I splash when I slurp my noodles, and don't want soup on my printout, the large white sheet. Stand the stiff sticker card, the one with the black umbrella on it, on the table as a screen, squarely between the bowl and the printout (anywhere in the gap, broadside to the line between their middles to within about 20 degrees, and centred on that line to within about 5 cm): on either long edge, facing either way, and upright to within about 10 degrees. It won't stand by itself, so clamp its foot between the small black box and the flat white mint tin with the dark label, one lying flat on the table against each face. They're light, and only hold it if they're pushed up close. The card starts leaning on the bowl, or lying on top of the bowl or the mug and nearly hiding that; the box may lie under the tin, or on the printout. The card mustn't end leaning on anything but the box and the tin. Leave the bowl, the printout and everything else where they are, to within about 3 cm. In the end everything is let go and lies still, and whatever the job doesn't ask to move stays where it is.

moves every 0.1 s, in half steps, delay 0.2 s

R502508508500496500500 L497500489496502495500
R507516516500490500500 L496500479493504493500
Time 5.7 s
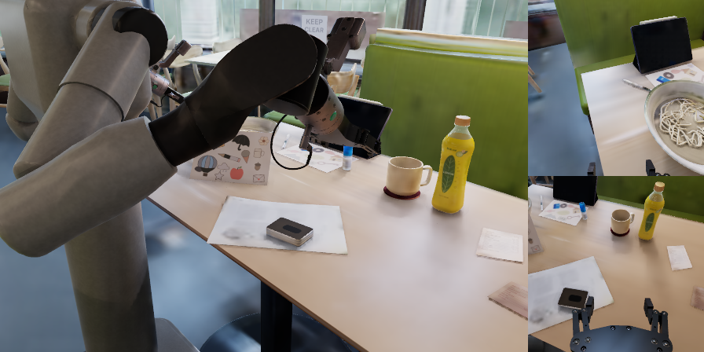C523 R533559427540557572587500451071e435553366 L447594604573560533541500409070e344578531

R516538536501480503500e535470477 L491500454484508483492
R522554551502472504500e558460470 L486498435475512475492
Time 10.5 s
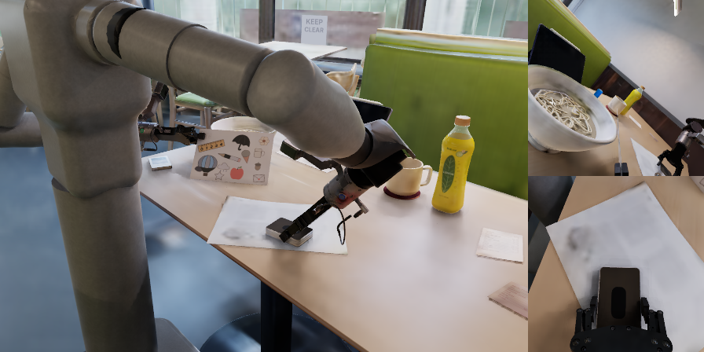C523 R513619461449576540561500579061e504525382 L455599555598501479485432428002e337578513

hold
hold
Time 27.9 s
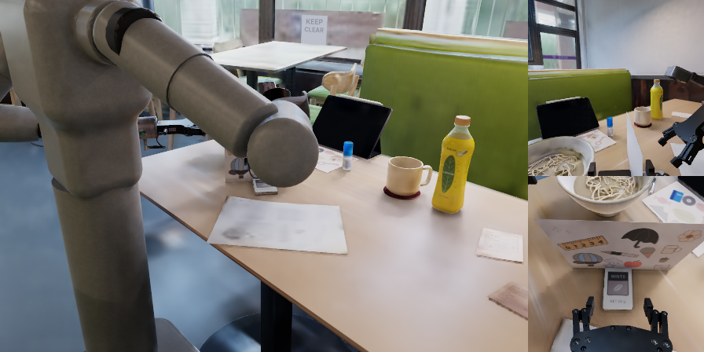C523 R500602512491569572599500512070e501543387 L464584537599500511511500401069e326568501

hold
hold
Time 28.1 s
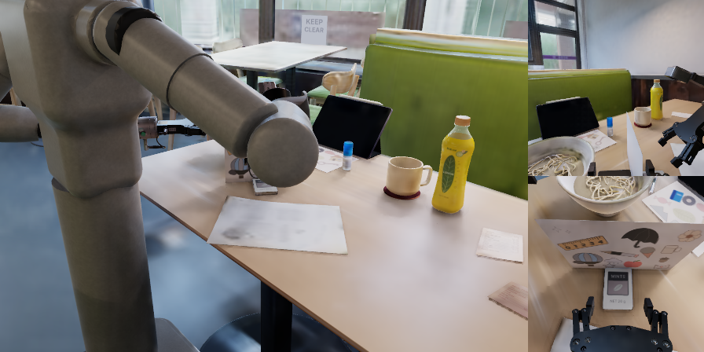C523 R500602512491569572599500512070e501542387 L464584537599500511511500401069e326568501

hold
hold
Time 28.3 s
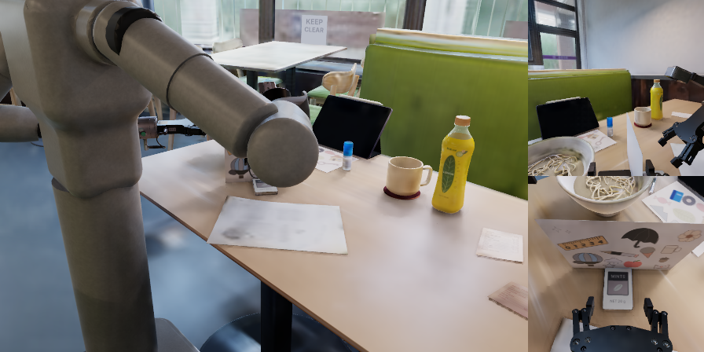C523 R500602512491569572599500512070e501542387 L464584537599500511511500401069e326568501

hold
hold
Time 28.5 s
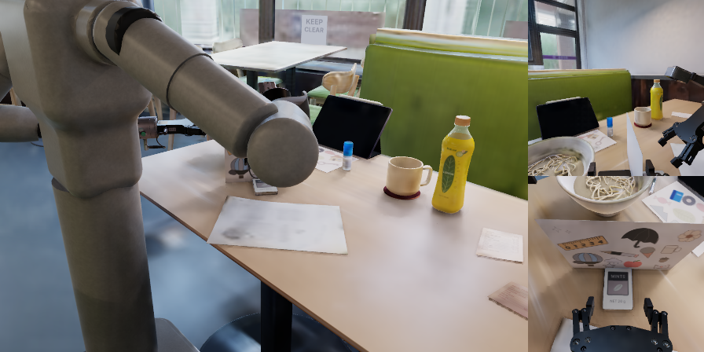C523 R500602512491569572599500512070e501542387 L464584537599500511511500401069e326568501

done
